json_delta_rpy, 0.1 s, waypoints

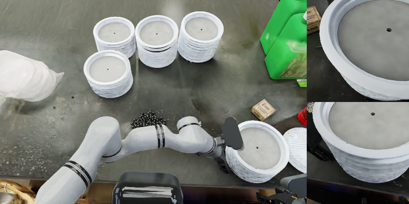R 168 -399 30, 44 10 -89, 22 -98 0, 62. L 282 -269 22, 7 -53 -85, -99 -13 0, 62. Camera 1 -7 836, 54 1 -84, 4 -100 1

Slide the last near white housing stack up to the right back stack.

{"right": {"position": {"x": -0.8, "y": 0.1, "z": 0.1}, "rotation": {"roll": -0.1, "pitch": -0.5, "yaw": -0.2}}, "left": {"position": {"x": 0.2, "y": -4.4, "z": 4.9}, "rotation": {"roll": -0.8, "pitch": -0.1, "yaw": -0.1}}}
